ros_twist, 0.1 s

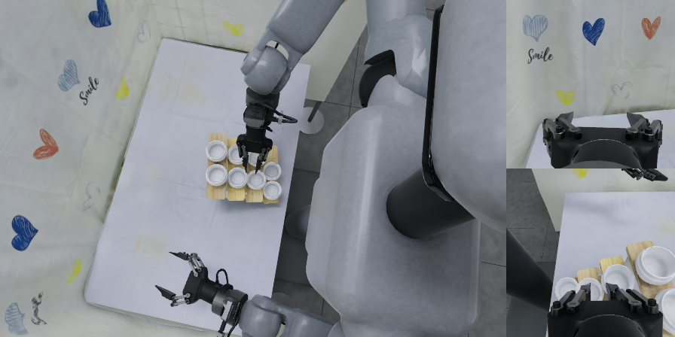R 235 -95 209, -2 55 -83, 100 3 0, 26. L 408 209 214, 94 -15 -30, -16 -99 -2, 89. Camera 198 60 1029, 4 -19 -98, -98 -19 0

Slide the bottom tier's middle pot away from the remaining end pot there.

right_twist: {linear: {x: -0.106, y: -0.064, z: -0.101}, angular: {x: 0.00, y: 0.00, z: 0.00}}
right_gripper: {position: 0.026}
left_twist: {linear: {x: 0.000, y: 0.000, z: 0.000}, angular: {x: 0.00, y: 0.00, z: 0.00}}
left_gripper: {position: 0.089}
